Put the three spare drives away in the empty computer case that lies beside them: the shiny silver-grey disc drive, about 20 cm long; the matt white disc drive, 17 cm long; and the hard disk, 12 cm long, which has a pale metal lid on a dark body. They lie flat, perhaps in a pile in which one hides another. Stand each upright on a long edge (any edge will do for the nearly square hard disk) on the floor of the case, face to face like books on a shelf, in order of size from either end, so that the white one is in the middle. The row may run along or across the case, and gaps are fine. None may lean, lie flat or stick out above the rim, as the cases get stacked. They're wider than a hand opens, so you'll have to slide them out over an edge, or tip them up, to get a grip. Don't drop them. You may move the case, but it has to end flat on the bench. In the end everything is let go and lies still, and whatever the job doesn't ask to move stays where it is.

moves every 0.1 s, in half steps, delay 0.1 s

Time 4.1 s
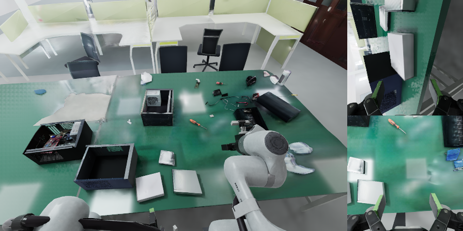C546 R572670354500586551600496506088e563631202 L466749295480550584511586451088e429607251

R425546509498500501500 L494546496
R428540510 L496544495
R422542510497498503500 L497550493
R418542512495498504500 L503552492
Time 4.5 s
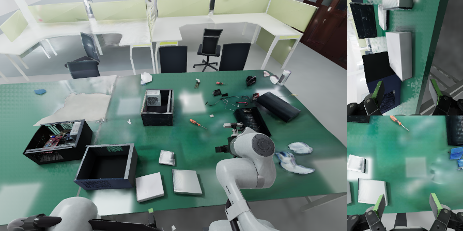C546 R565676354501587550600494507088e563631202 L464752295480549585510587452088e434608251

R410546513493498505500 L507556491
R423538514495498504500 L508548492
R423542514493498505500 L507552491
R419544515492498506500 L507554491
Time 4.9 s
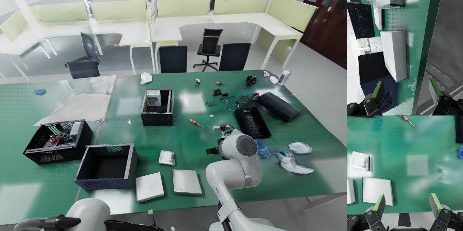C546 R555682355501588547599494508088e564628205 L463758295480549585510587452088e442611251

R411550515491498504500 L507558491
R423540514493500503500 L507550491
R420542513491498504500 L508538492
R419544514492498506500 L508524492
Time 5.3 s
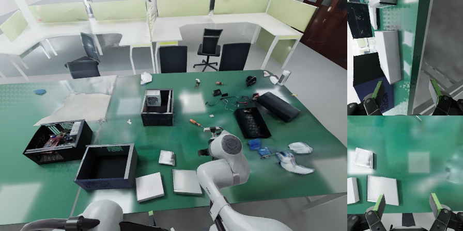C546 R545689356501590543599494510088e565623210 L462764295480549585510587452088e449615251

R408546514490498507500 L510516493
R423536514492498506500 L510510493
R419536514489498505500 L510508493
R413536516489498505500 L508506494
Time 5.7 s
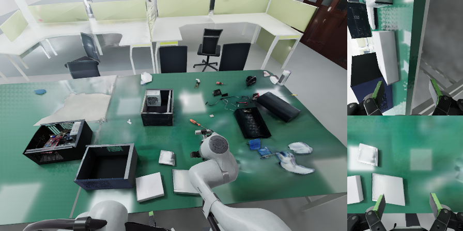C546 R536696356500592539599495511088e564618216 L463766295480549585510587452088e451617251

R403540518487498506500 L505504496
R416532517489500505500
R414536518489500505500
R411538517487498506500
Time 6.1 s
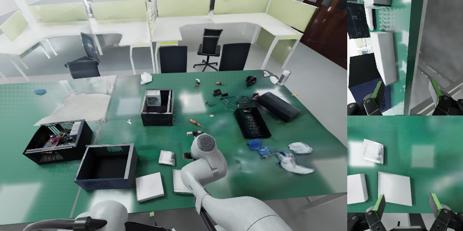C546 R526702357500594535599495513088e562613225 L464767294480550584511586451088e451617251

R402544516487498506500
R417536514489498505500
R412538514489498505500
R409540516487500506500
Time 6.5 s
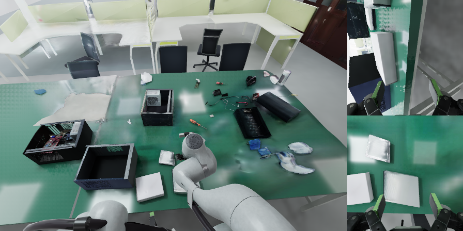C546 R516708358500595530599495515088e560609235 L464767294480550584511586451088e451617251

R402544514486500504500
R417536514487500506500
R415538515486498504500
R414542518488498503500
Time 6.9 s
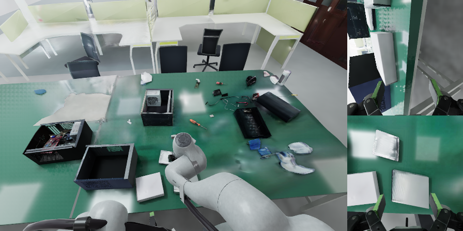C546 R505714359500597524599496517088e556605245 L464767294480550584511586451088e451617251

R406546519488498503500
R423538518490500502500
R424540522491498500500
R423542525491498500500
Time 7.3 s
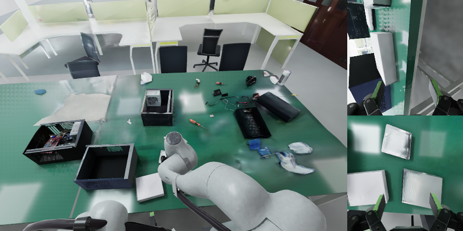C546 R494720358498598518598498518088e553604257 L464767294480550584511586451088e451617251

R417546525490498498500
R430538524491500500500
R428544525491500500500
R428548525491498500500
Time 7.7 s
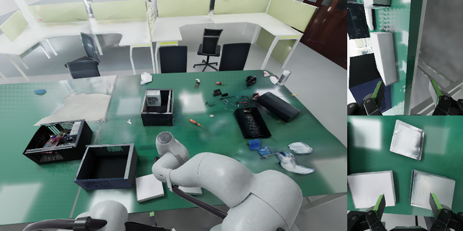C546 R484727359499599513598499520088e549604270 L464767294480550584511586451088e451617251

R422554525490498498500
R433544521493498499500
R428548520491500500500
R427552519491498500500
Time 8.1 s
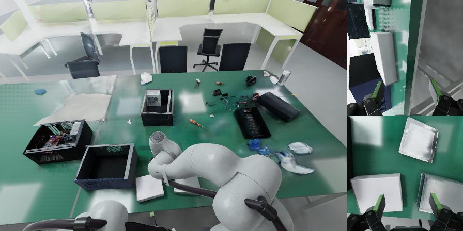C546 R475734361499600509598499521088e546607283 L464767294480550584511586451088e451617251

R419558515490498498500
R433548512492498497500
R433554512492500497500
R438558514492500497500
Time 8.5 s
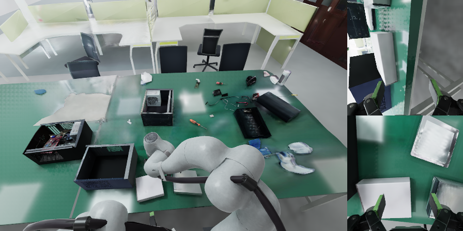C546 R466741362499600505597500523088e543612294 L464767294480550584511586451088e451617251

R441558515494500496500
R447558514494500496500
R456552515
R464544513
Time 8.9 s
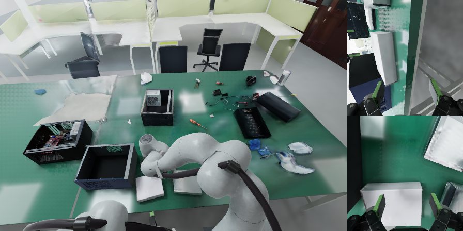C546 R458750362498600501597501523088e539618304 L464767294480550584511586451088e451617251

R473536514
R480524513
R481518512
R484514513
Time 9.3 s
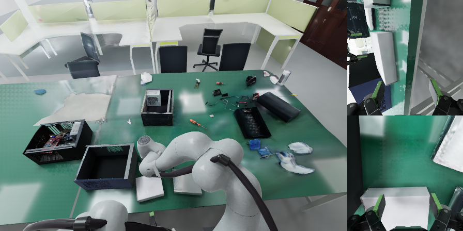C546 R455756362499600499597501523088e536622308 L464767294480550584511586451088e451617251

R485516511
R485518511
R483520512
R483516512
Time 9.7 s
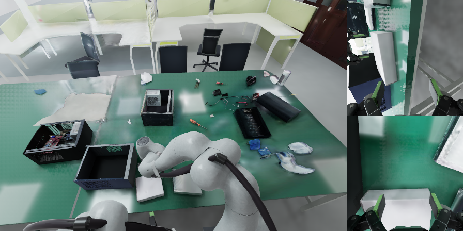C546 R454758362500600499597500523088e535623310 L464767294480550584511586451088e451617251

R486512513
R489506514
R490504513
R490502513
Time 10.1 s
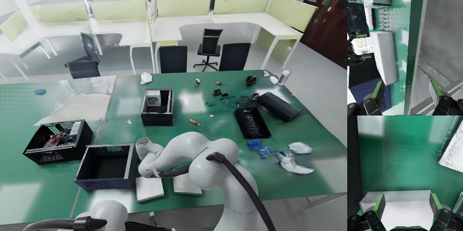C546 R453759362500600498597500523088e534624311 L464767294480550584511586451088e451617251

R490502513
R491502508
R493502505
R497502503
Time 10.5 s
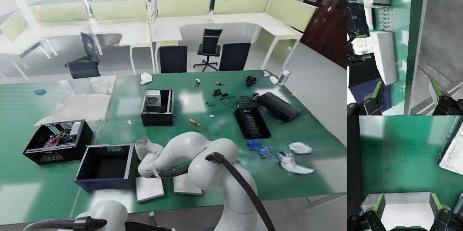C546 R452759363500600500597500523088e533625311 L464767294480550584511586451088e451617251

hold
hold
hold
hold
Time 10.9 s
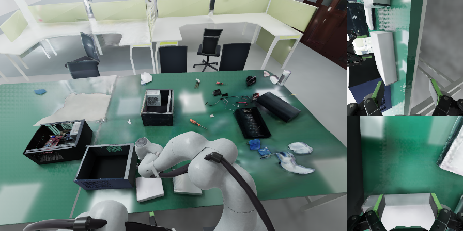C546 R452760364500600500597500523088e533625311 L464767294480550584511586451088e451617251

hold
R500510500
R500522500
R499534498499498498500
R499542498
R499544498
R497544499
